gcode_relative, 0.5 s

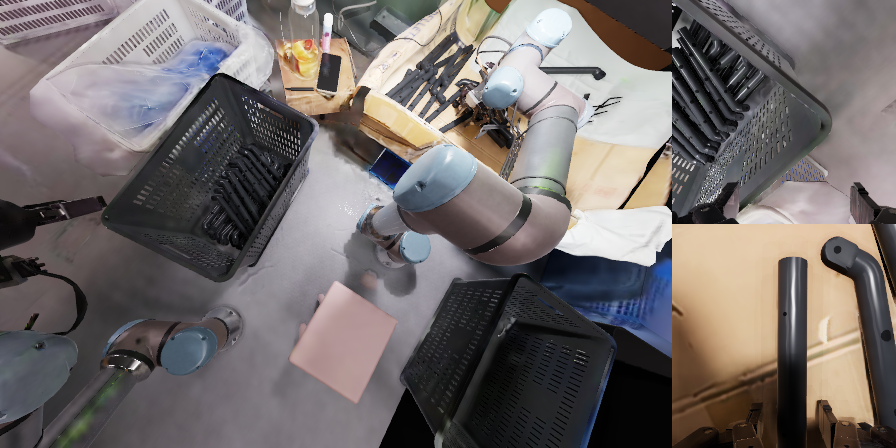R 351 -729 272, 2 -17 -99, 99 14 0, 48. L 384 364 413, 48 -8 -87, 18 98 1, 87. Camera 87 -32 868, 13 -18 -98, -39 -91 11

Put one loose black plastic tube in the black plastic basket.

T1 G91 G1 X0.4 Y0.2 Z7.2 A0.0 B0.0 C0.0 S0.0
T2 G91 G1 X0.0 Y0.0 Z0.0 A0.0 B0.0 C0.0 S87.6
